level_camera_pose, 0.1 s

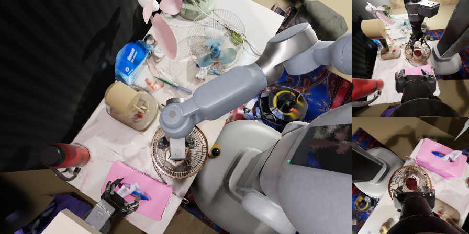R 4 960 37, 0 98 -21, -100 0 -3, 87. L -146 861 -91, 29 88 37, 79 0 -62, 74. Camera 1071, 0 99 16, 100 0 0
R501740259500598479400500497087 L463715227529588537579500438074

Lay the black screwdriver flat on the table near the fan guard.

R502739261502598478400500491081
